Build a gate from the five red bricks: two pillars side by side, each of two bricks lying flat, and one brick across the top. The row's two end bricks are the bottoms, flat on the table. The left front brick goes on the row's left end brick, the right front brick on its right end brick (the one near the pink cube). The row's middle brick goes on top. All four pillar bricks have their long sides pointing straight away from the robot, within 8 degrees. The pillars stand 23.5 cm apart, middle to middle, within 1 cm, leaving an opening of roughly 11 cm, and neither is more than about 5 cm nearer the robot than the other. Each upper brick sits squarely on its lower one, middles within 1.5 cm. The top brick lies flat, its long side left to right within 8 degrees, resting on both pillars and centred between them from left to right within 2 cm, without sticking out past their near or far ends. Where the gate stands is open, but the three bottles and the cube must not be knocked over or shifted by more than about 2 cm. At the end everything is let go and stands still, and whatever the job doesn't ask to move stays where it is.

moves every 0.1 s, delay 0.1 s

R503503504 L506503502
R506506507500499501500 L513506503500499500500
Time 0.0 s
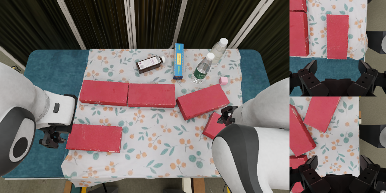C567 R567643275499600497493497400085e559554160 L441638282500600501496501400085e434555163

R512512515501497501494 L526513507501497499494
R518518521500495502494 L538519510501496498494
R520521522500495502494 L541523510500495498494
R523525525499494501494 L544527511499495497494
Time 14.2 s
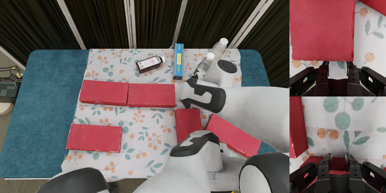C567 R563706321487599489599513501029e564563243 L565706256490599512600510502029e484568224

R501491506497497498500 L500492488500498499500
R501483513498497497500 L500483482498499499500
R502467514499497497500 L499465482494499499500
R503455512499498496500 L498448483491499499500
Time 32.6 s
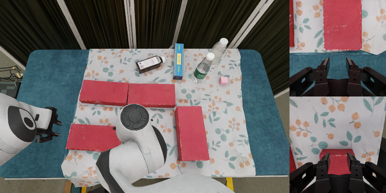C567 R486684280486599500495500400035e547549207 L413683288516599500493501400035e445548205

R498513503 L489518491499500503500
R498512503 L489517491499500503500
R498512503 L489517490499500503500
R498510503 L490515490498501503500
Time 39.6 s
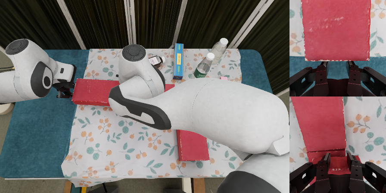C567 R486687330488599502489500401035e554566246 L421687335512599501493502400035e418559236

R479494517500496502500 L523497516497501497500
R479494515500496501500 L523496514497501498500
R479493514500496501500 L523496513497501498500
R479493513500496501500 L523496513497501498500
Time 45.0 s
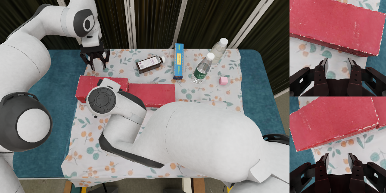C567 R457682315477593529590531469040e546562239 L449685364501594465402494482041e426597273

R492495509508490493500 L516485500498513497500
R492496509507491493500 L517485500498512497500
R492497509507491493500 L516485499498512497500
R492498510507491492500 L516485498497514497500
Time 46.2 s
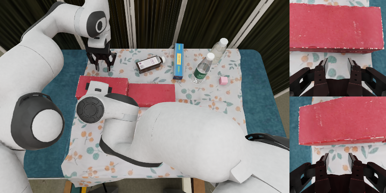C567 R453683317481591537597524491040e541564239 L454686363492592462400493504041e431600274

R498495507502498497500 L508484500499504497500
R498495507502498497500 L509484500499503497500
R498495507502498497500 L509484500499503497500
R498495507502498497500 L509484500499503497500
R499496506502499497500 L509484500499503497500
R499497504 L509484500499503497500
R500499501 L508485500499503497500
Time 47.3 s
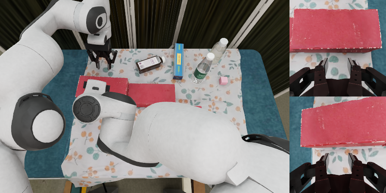C567 R452682318482591538597522492040e540564239 L455682363493592462400495507041e432600274

L502501499
L502500499
L502500499
L502500499
L503500499
L503500499
L503500499
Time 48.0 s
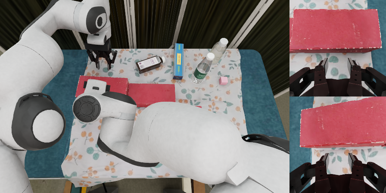C567 R453682319483591538597522493040e540564239 L455682363493592461400495508041e432600274

L503500499
L503499499
L502499499
hold
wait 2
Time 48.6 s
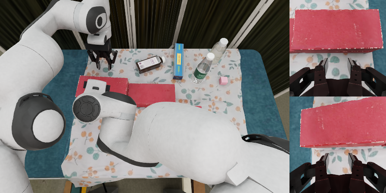C567 R453682319483591538597522492040e540564239 L456682363494592461400496508041e432600274

R500503500 L500504500
R500507500 L500508500
R500518499 L500519501
R499528499 L500528501
R498541498 L499540503
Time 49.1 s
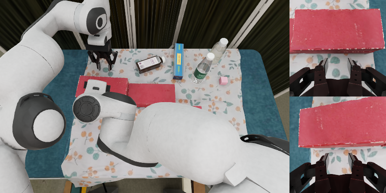C567 R453683319484591538598520492040e539564239 L456684362494592460400497508041e432601275

R496551498 L499548504
R494555499499500503500 L497550504
R492555501499500503500 L497548504
R491547506499500503500 L497539501502501502500
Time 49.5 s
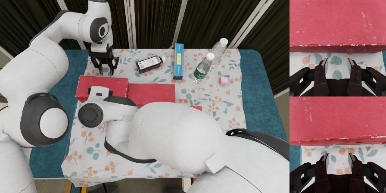C567 R455694317486591538598518493040e536568242 L457696362496591459400499507041e432606276

R490539509500500504500 L496530499503501503500
R491528515500501504500 L495517494503502503500
R493519520500501504500 L493507488503502503500
R495510525500501504500 L492500480503501503500
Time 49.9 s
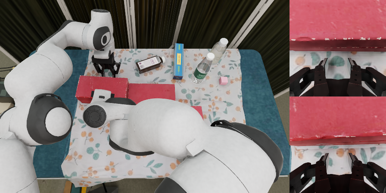C567 R455704320486592537598518493040e532574247 L458706361497591459400500507041e432610277

R497504528500500504500 L489495473503501504500
R498496525500499503500 L486489471502500504500
R499491522499499503500 L486485471502500504500
R494477515 L483472473501499504500
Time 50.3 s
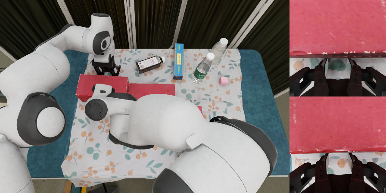C567 R455703326485591538598519492040e532576249 L457707359497592461400500508041e429605276

R491463515 L480461472499499504500
R486444516 L474445472498499504500
R484430515 L471434472497499504500
R490444514 L478447471496500503500
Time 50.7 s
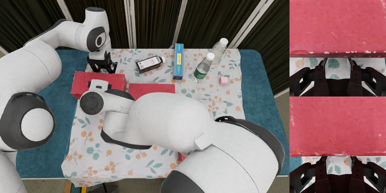C567 R450695326483592536598520493040e535574248 L453697360496594465400499508041e426597273

R498463513 L486466470495500503500
R505484513 L493487471495500503500
R508498513 L497500471494500502500
R509502513 L498504471494500502500
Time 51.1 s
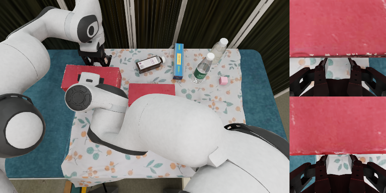C567 R447683326484591537598520493040e537569244 L449685359495594466400497508041e425591270

R509501514 L497503472494500502500
R508500516 L497502473494500502500
R508500516 L497502474495500502500
R508500516 L497501474495500502500
R512498513501499501500 L499500471495497502500
R515497510501496502500 L500499468495495502500
R524492502501490502500 L505496459495488501500
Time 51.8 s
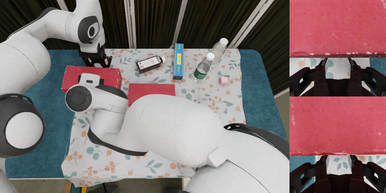C567 R447684325484592537598520494040e537569244 L450686359495594465400498508041e425590269

R532487494501484502500 L508492451495482502500
R539482487501479503500 L512489443495477502500
R542478481502476504500 L515488436495474503500
R533480487503482504500 L512490441495479503500
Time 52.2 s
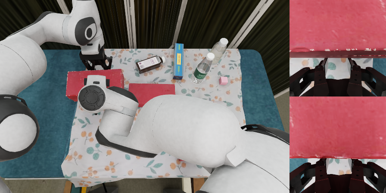C567 R454684321480593531598519508040e543566243 L452685355502593464400500493041e424587267

R532482485503481504500 L514495438495478503500
R531485483503479504500 L516499435495476503500
R534487481503475504500 L518503431494472503500
R535487480503473505500 L520504428495470502500
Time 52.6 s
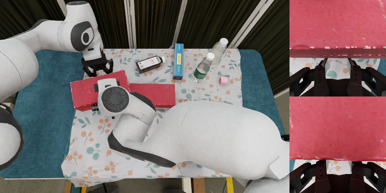C567 R465682314474593525594519529040e553561239 L456683346510593465404500472041e422578261

R534488480504473506500 L523504427495470502500
R531487480504473507500 L523504426496470503500
R527487481503473507500 L524503426496470503500
R522487481502473508500 L523503427496469504500
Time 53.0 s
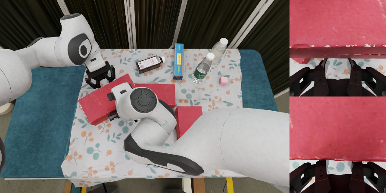C567 R480683306470594517583517554040e567559235 L462683335522592467415501447041e422570252

R518486483501472509500 L522502428497469504500
R514484484500472511500 L521501430497469504500
R511482485501472512500 L522501431497469504500
R509479486501472513500 L522501432497469505500
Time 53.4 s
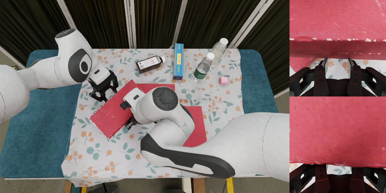C567 R494685299470595506566516574040e582560233 L469683322532591472433501426041e425561242

R507477486502471513500 L523501433497468505500
R505476486502471513500 L524502433497468505500
R502475486502471513500 L525502435498468505500
R499475485503472513500 L526501436498468506500
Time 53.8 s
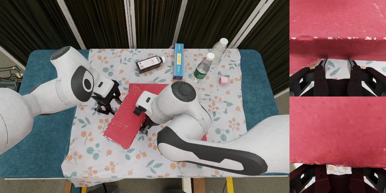C567 R506686294469595493542521588040e599566231 L475681310539590480456499410041e433553229

R496476485503472513500 L527502438498468506500
R494478485503473512500 L528502441498469506500
R488489487503476512500 L526512449499473506500
R482498490503481512500e531537510 L523521458499477505500
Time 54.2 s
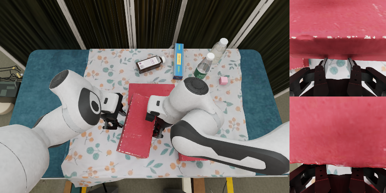C567 R516686289471594482516524596040e609572227 L482681296543590490482497402041e443549214

R474498493503487512500 L517521469499483504500
R468503496503493512500 L513526478498488503500
R464505498502497511500 L509526485498491502500
R463506500503499510500 L508527490498493501500
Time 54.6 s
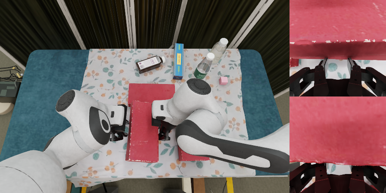C567 R519690287472593478502524597040e613576228 L485686289541591496495498400041e448548208

R463505501503499510500 L509527491498494500500
R464503502503500510500 L511526493497494499500
R465500502503500510500 L512523493498495499500
R465498502503500510500 L512521494498496499500
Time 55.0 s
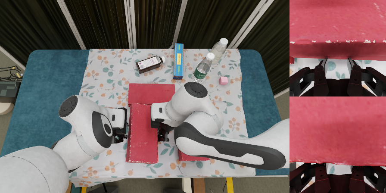C567 R519695286473593477501524597040e612578231 L485691288540592497498498400041e446549213

R465497502503500510500 L512519494498497499500
R464497502503500510500 L512518494499497499500
R464497503503501510500 L511516495
R464494503503501510500 L511513495
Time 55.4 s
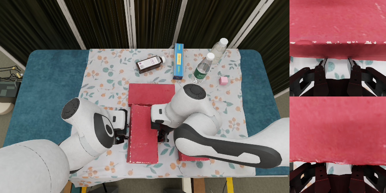C567 R519699286473593477500524597040e612578233 L485695288540592497499497400041e444550217

R463491503503501510500 L511511495
R464489503503501510500 L511508496
R463488503503501510500 L511507496
R464488503503501511500 L511506496
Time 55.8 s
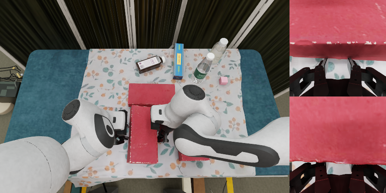C567 R519700286473594477500524597040e611579234 L485696288540592497500497400041e443550219

R464488503503501511500 L511506496
R464488503503501511500 L511506496
R464488503503501510500 L512506496
R462488505503500510500 L510508498
R460488507502500510500 L508509499499497500500
R457490511502499510500 L505514502499496500500
R455492514502498511500 L503519504498495499500
R455498513502498511500 L503525504498495499500
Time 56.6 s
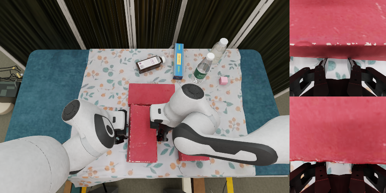C567 R518700287473594477499523597040e611579235 L484697289539592499501498400041e442550221

R456503511501498511500 L505530503497496498500
R459507508501499511500 L508531501497497498500
R461509505501500511500 L510531500497498498500
R466506503502500511500 L508524499
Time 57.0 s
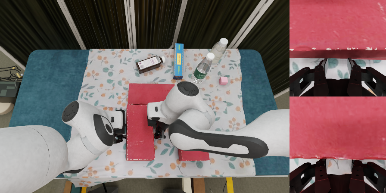C567 R516703290474594476497524597040e609581240 L482702290540592500504498400041e439553228

R471503502502501511500 L506518498
R483500502502501510500 L500509497
R495500502502500510500 L492502496
R504491501502500509500 L486489495
